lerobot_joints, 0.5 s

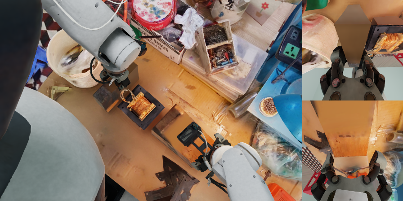R joints -51 -19 13 -103 -57 -25 36, 271 -299 119, 8 21 -97, 97 -24 3, 114. L joints -8 -91 53 -84 -74 35 -21, 298 64 156, -14 5 -99, -15 -99 -3, 43. Camera 135 -178 1099, 18 12 -98, 55 -84 0
{"right_j1.pos": -50.9, "right_j2.pos": -19.5, "right_j3.pos": 12.8, "right_j4.pos": -102.9, "right_j5.pos": -56.7, "right_j6.pos": -24.6, "right_j7.pos": 35.9, "right_grip.pos": 94, "left_j1.pos": -8.4, "left_j2.pos": -90.7, "left_j3.pos": 53.0, "left_j4.pos": -83.6, "left_j5.pos": -74.2, "left_j6.pos": 34.7, "left_j7.pos": -21.5, "left_grip.pos": 36}

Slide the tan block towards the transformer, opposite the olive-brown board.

{"right_j1.pos": -54.5, "right_j2.pos": -15.3, "right_j3.pos": 11.9, "right_j4.pos": -95.5, "right_j5.pos": -60.6, "right_j6.pos": -27.4, "right_j7.pos": 14.2, "right_grip.pos": 56, "left_j1.pos": -8.4, "left_j2.pos": -90.7, "left_j3.pos": 53.0, "left_j4.pos": -83.6, "left_j5.pos": -74.2, "left_j6.pos": 34.7, "left_j7.pos": -21.5, "left_grip.pos": 0}
